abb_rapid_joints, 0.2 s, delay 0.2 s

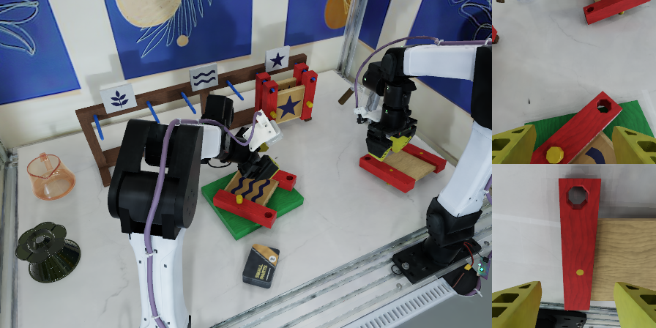R joints -6 95 70 -75 4 -15, 245 -344 88, -19 -3 -98, 16 -99 0, 53. L joints -33 109 72 -12 43 48, 330 -46 112, 3 -82 -57, -99 4 -11, 57. Camera -200 257 693, 65 -29 -70, -41 -91 0
T_ROB_R: MoveAbsJ [-6.2,95.0,70.0,-75.0,3.6,-14.7], vmax, fine, tool0;
T_ROB_R: g_MoveTo 53.5;
T_ROB_L: MoveAbsJ [-32.9,108.5,71.7,-12.3,42.6,47.5], vmax, fine, tool0;
T_ROB_L: g_MoveTo 56.7;

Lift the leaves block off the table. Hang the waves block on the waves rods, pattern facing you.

T_ROB_R: g_MoveTo 54.1;
T_ROB_L: MoveAbsJ [-38.3,105.6,79.9,-36.7,24.7,62.8], vmax, fine, tool0;
